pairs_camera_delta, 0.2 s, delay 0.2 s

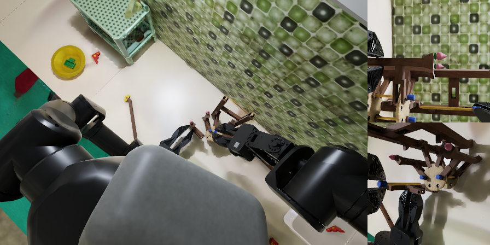R 104 31 627, -43 -14 89, -56 82 -14, 9. L 27 24 784, 70 -70 11, 71 70 -10, 12. Camera 851, 0 -15 -99

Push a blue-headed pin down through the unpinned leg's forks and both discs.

R: position x=+49 y=-13 z=-9 rotation rx=+0.3 ry=+0.3 rz=+0.4 grip=-9 | L: position x=+0 y=+0 z=+0 grip=-12
